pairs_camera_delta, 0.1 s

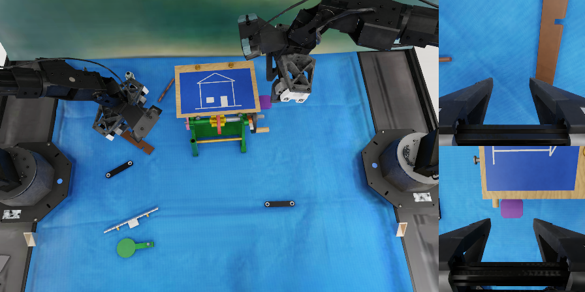R 111 -123 639, -27 39 88, -9 -92 38, 48. L -229 -73 807, 9 23 97, -56 82 -14, 42. Camera 771, 0 -36 -93

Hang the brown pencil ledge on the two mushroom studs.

R: rotation rx=+0.0 ry=-0.1 rz=-0.1 grip=+1 | L: position x=-1 y=+14 z=-14 rotation rx=-3.5 ry=-2.2 rz=+0.4 grip=+1
